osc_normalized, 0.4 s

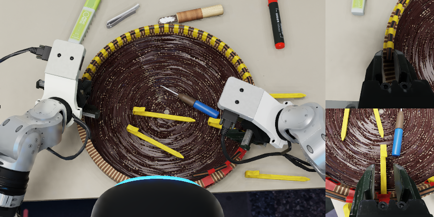R 282 -107 48, 24 61 -75, 93 -37 0, 25. L 361 149 47, 71 -18 -68, -24 -97 1, 14. Camera -2 0 864, 36 1 -93, 1 -100 -1

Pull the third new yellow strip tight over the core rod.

[-0.030, -0.093, 0.208, 0.073, -0.036, -0.005, 0.38, 0.000, 0.000, 0.000, 0.000, 0.000, 0.000, 1.00]
